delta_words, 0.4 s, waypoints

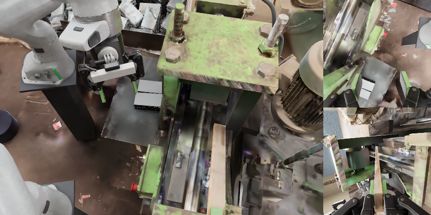R 107 571 71, 24 55 80, -15 83 -53, 13. L -104 566 354, 11 94 -33, -95 0 -31, 74. Camera 974, 0 87 49, 100 0 0

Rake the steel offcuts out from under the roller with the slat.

R right 7 down 49 away 59 tipaway 4 cw 1 tipright 2 close 13 L right 0 tipaway 0 open 1
